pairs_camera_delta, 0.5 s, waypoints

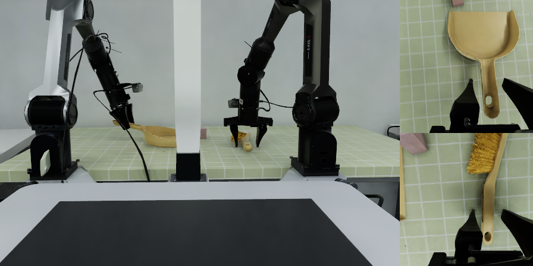R 145 29 1064, 1 88 47, 100 0 -2, 57. L -237 -30 1139, 37 92 16, -3 18 -98, 63. Camera 246, 0 -98 -19

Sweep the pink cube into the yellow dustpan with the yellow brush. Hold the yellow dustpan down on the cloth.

R: position x=+0 y=+1 z=-1 rotation rx=+0.0 ry=-0.4 rz=+0.1 grip=-40 | L: position x=+0 y=+1 z=+0 rotation rx=+0.1 ry=-0.1 rz=+0.0 grip=-40
